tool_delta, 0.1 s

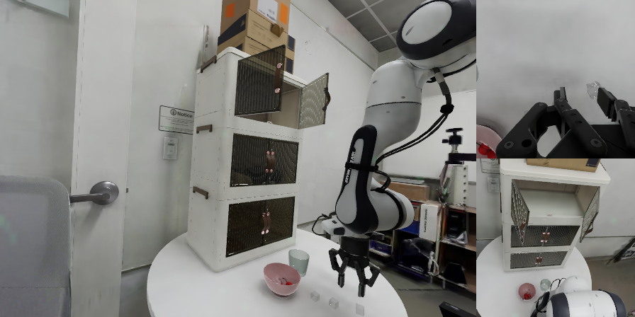R 371 385 572, 1 100 0, 68 -1 -73, 47. Camera 442, 0 2 100, 100 -7 0

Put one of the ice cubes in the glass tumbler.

R499517491500500494501
